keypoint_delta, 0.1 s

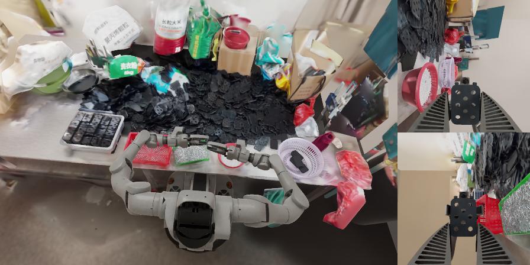R 76 1137 636, -95 0 31, 0 100 0, 50. L 54 1139 676, 100 0 0, 0 -100 0, 61. Camera 1346, 1 84 54, 100 -1 0

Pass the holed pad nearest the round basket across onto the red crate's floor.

R500500500500504500500495500 L500498500500506501500494501
